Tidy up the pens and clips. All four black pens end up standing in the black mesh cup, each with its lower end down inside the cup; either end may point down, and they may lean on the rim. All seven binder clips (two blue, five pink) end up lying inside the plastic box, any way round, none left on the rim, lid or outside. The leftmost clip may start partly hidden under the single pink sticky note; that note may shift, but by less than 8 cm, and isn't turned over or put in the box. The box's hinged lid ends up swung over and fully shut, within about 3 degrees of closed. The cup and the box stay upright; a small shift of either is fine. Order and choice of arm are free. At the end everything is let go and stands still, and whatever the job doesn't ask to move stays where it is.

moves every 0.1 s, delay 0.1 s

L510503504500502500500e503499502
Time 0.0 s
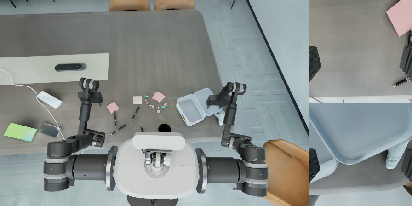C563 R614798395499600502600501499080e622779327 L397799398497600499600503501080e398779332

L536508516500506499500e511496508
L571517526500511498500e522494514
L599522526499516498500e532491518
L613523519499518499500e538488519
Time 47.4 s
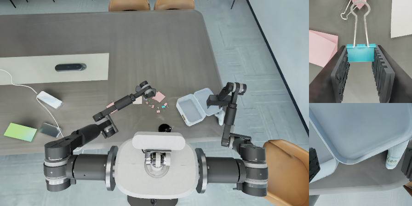C563 R614798395499600502600501499080e622779327 L492818430505596527402500518023e424759354

L520515437e510540459
L522514423e513545447
L517508428499499498490e512539447
L511504450e509525462
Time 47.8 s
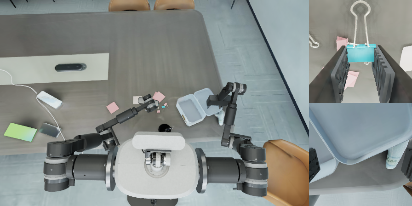C563 R614798395499600502600501499080e622779327 L497822406504596528402499519023e426774338

L506503478e504510483
L502501495
hold
hold
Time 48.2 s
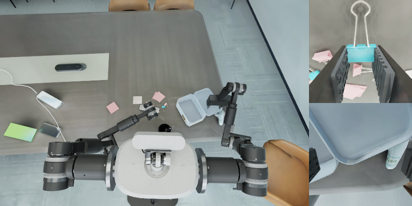C563 R614798395499600502600501499080e622779327 L498823396505596527402500518023e428780329

hold
L500506500
L500512500
L499515500
L500514499
L499511499
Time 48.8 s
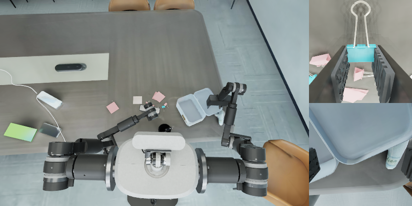C563 R614798395499600502600501499080e622779327 L499827397506596527402500518023e428780329

L499508500
L499506500
L500504499
L500502499499500500514
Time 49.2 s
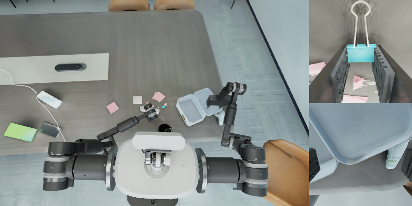C563 R614798395499600502600501499080e622779327 L499830397505596527402500518023e427781328

L500500500499500500513
L500499501500500500507
hold
hold
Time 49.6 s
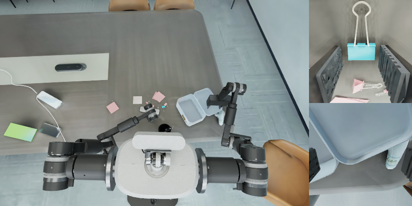C563 R614798395499600502600501499080e622779327 L499831396505596527402500518036e427781328

hold
L498488498
L496476496
L489468501501500500488
L483464506501500500488
L489478505500500499495
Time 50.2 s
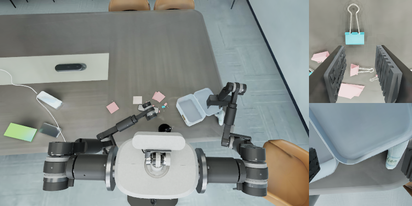C563 R614798395499600502600501499080e622779327 L496820395505596527402500518028e427781329

L497494503
hold
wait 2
L483507507498496501500e492499504
L440520526492486503500e471495514
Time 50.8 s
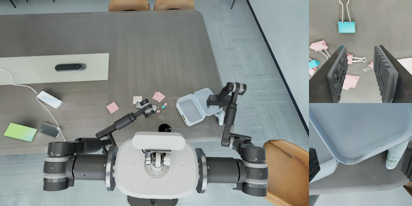C563 R614798395499600502600501499080e622779327 L493817397505596526402501517026e423779332

L389526545487474504500e446487526
L356517555486464502500e430479531
L350500553488462498500e427472529
L373485542492466496500e437471522
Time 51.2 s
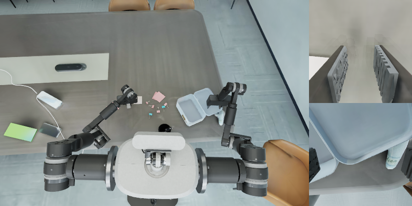C563 R614798395499600502600501499080e622779327 L447826414497600506403499477026e404774340

L417483526496477497500e459479513
L465490511499491499500e483491505
L493496504
hold
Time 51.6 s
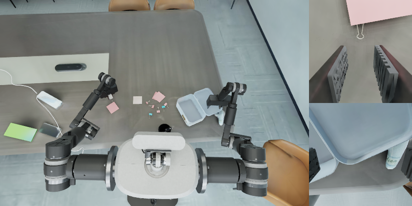C563 R614798395499600502600501499080e622779327 L418821425500600500413500451026e388767346

hold
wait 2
L501505498
L502509496
L503511496
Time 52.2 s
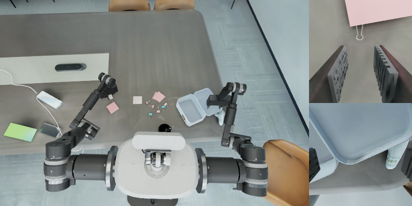C563 R614798395499600502600501499080e622779327 L418822424500600500413500451026e388767346

L503511496500499500500
L503511496
L502512497
L501512498
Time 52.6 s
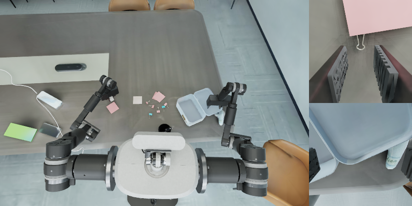C563 R614798395499600502600501499080e622779327 L420827423500600500413500450026e389769344

L500512498
L500510499
L500508499
L500505499
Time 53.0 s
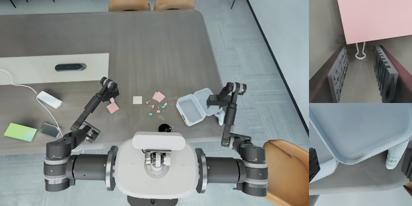C563 R614798395499600502600501499080e622779327 L420831423500600500413500450026e389770343

L500503500
L500501500500499500475
L500500500500499500475
L500501500500500500490
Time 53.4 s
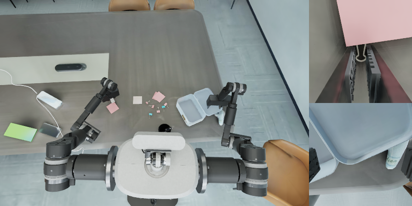C563 R614798395499600502600501499080e622779327 L420832423500600500413500450008e390770343

L500501500500500500494
L498498504500500500494
L495496508500500500494
L494496510
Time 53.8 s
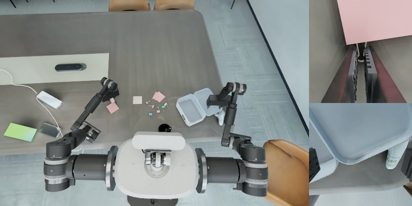C563 R614798395499600502600501499080e622779327 L419832423500600500413500450007e390770344

L493496512
L495498507
L498490505
L499481506
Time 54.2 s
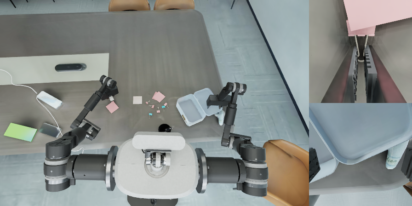C563 R614798395499600502600501499080e622779327 L418831426500600499413499450007e390767346

L507472502
L515467494
L510481496
L504496500
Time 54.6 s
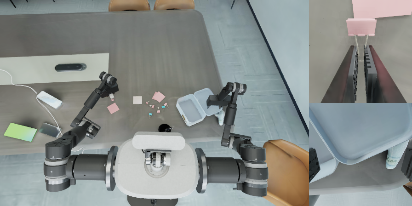C563 R614798395499600502600501499080e622779327 L420820426500600499414499450007e390766348

hold
hold
L515504494e507503499
L552512476498500501494e526512493
L594519453497502502494e548521486
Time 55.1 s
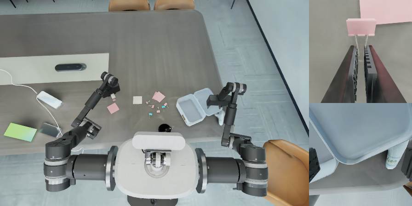C563 R614798395499600502600501499080e622779327 L426821424499600499414499449007e394767347

L621516437e561525478
L625506430501502498494e564523474
L607496436502501497494e556516475
L568493456501501497494e537509483
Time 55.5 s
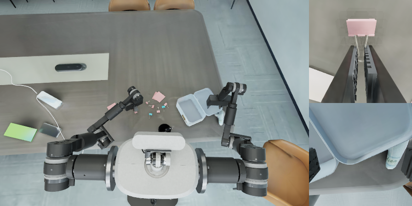C563 R614798395499600502600501499080e622779327 L472825398498600500414498449007e415775339

L528497481e515503492
L506500496
hold
hold
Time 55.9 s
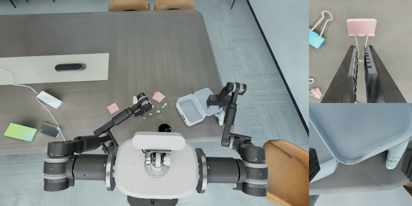C563 R614798395499600502600501499080e622779327 L484823389500600500413500450007e423777335

hold
L500506500
L500512500
L500514500
L499514499e492499503
L499511499e491498504
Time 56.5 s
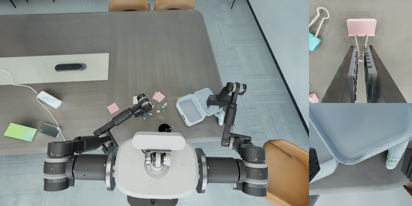C563 R614798395499600502600501499080e622779327 L484828390501600500414500450007e422778334

L497509500
L499505501
L500503500
L500502500500500500518
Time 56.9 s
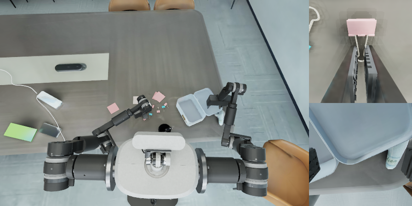C563 R614798395499600502600501499080e622779327 L484831390500600500413500450007e420778335

L500501500500500500518
L500500500500500500508
hold
hold
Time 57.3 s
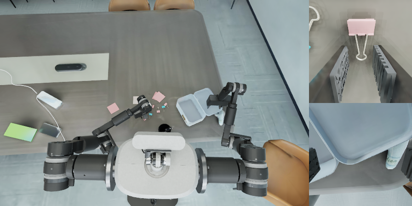C563 R614798395499600502600501499080e622779327 L484831390500600500414500450024e420778335

hold
L498491500
L497481500
L489478504500500500516
L480478507500500500516e483494510
L487488505500500500505e486496508
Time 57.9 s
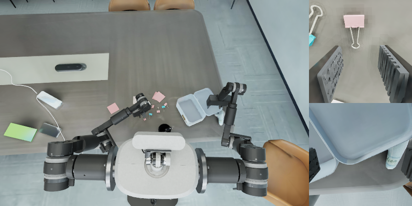C563 R614798395499600502600501499080e622779327 L481824390500600499413500450037e419777336

L495497503
hold
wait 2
L485492506e490498503
L446471519498498500500e466491513
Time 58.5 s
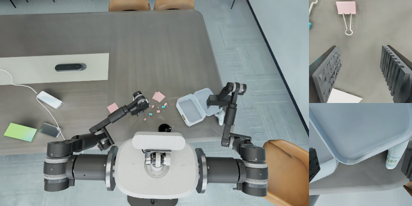C563 R614798395499600502600501499080e622779327 L477822391500600499413500450040e414775340

L406444531e442481521
L386424535e429472523
L395422527504500500500e434469519
L430444516504500500500e455477511
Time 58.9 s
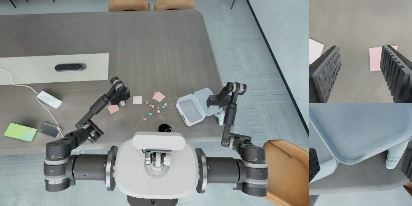C563 R614798395499600502600501499080e622779327 L440798402501600497413499450040e395768346

L471477507e481489504
L494495502
hold
hold
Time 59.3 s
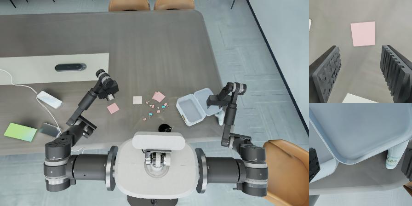C563 R614798395499600502600501499080e622779327 L427787405500600499414500449040e384763349

hold
R495490506501499500500
R490480512502498500500
R480474519504497500500
R472471523505497500500
R466468520505496500500
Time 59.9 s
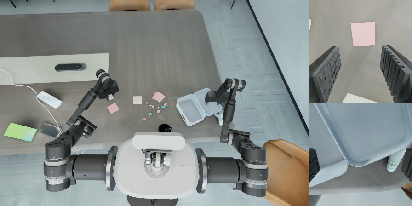C563 R608790401499600506600501502080e619775333 L427787405500600499414500449040e384763349

R463466516505496500500
R465467512505496500500e486482521
R467469510505496500500e489482519
R483482506502498500500
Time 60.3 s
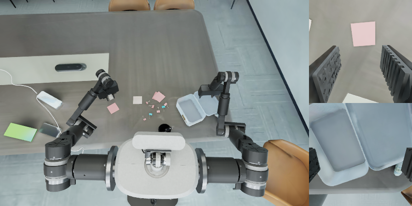C563 R594777407499599513600500507080e613768342 L427787405500600499414500449040e384763349

R495494502
hold
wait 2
R490507502e495502498
R462525507499501501500e481505495
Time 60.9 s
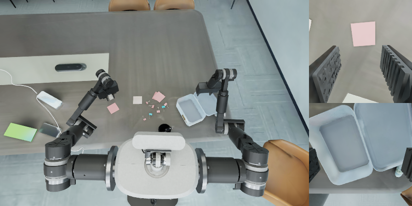C563 R590774408499599514600500508080e609766344 L427787405500600499414500449040e384763349

R427547508497501501500e464507491
R398563501496499501500e452506487
R380570488497498500500e445505483
R378569475499498499500e445502481
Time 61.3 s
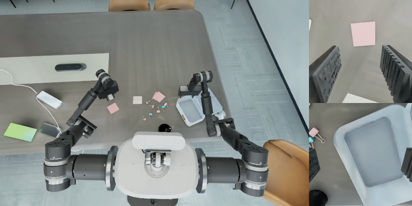C563 R558795412498599512600501505080e596768340 L427787405500600499414500449040e384763349

R388560466501497499500e450500481
R412545466502496500500e461498484
R446525476501497500500e476498490
R479509489e490498496
